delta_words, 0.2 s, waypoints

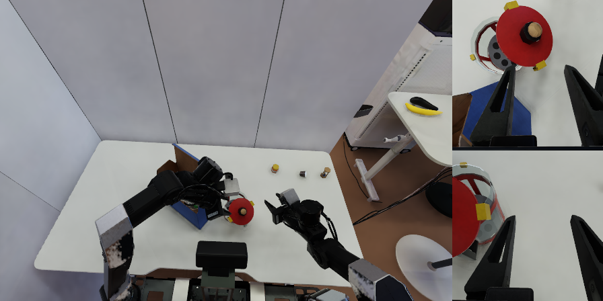R 189 708 337, -45 41 79, 87 -1 49, 51. L 19 640 280, 60 79 11, 16 2 -99, 47. Camera 853, 2 78 62, 100 -3 0

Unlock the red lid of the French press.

R left 18 up 16 near 36 tipaway 1 ccw 2 tipright 1 close 1 L left 29 cw 1 tipright 2 open 1
